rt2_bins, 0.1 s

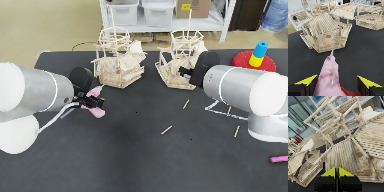R 719 -82 110, 76 39 -51, 6 -84 -54, 3. L 636 230 78, 59 -29 -76, -52 -85 -8, 65. Camera 94 41 690, 67 2 -74, 0 -100 -2

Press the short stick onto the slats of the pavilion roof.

0 128 128 128 128 128 128 254 127 134 121 122 126 136 183
